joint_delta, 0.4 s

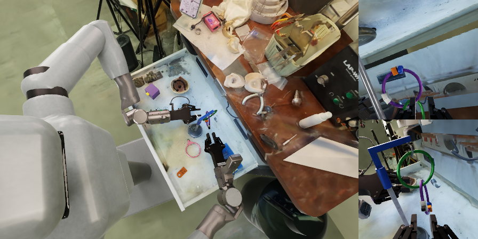R joints 27 30 -52 -66 44 -5 54, 421 22 120, 12 98 -15, 95 -16 -29, 20. L joints -47 52 110 -116 136 6 -70, 403 137 131, 95 -14 -28, 23 92 31, 19. Camera 244 -56 924, 8 23 -97, 94 -34 0

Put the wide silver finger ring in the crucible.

R500500500500500500500501 L552558459503525690552501
